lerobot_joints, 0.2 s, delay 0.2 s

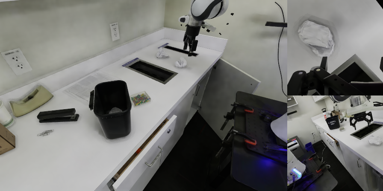R joints -15 16 -11 -116 5 135 -64, 548 -264 131, 5 -2 -100, -55 83 -5, 88. Camera 398 609 502, 36 -67 -65, -89 -46 -1
{"j1.pos": -15.0, "j2.pos": 16.2, "j3.pos": -11.3, "j4.pos": -116.1, "j5.pos": 4.9, "j6.pos": 134.9, "j7.pos": -63.7, "grip.pos": 100}

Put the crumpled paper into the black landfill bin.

{"j1.pos": -19.5, "j2.pos": 26.8, "j3.pos": -9.7, "j4.pos": -104.6, "j5.pos": 6.8, "j6.pos": 131.7, "j7.pos": -76.4, "grip.pos": 100}
